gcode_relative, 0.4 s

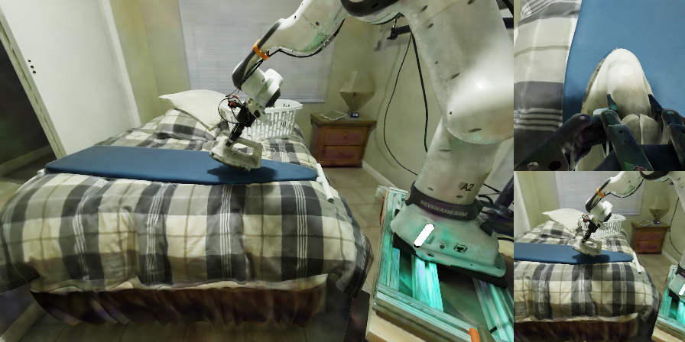R 727 -71 186, 47 35 -81, 60 -80 0, 32. Camera 150 585 493, 48 -74 -46, -84 -55 1

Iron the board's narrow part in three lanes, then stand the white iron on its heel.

G91 G1 X13.9 Y10.3 Z-35.3 A-5.4 B7.2 C-0.1 S0.1
